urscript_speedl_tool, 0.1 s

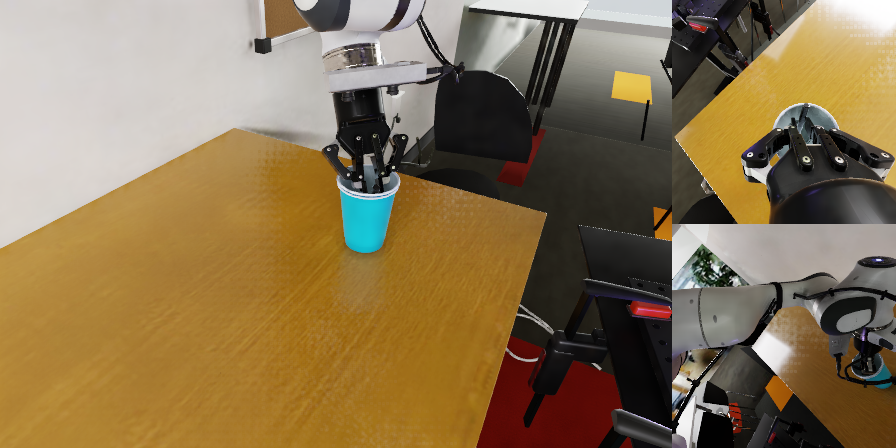R 67 361 589, 19 86 -48, -97 8 -23, 23. Camera 460, 2 58 82, 100 -3 0

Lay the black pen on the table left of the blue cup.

speedl(in_tool([-0.002, -0.001, -0.003, -0.01, 0.03, -0.01]), a=5)
rq_move(191)
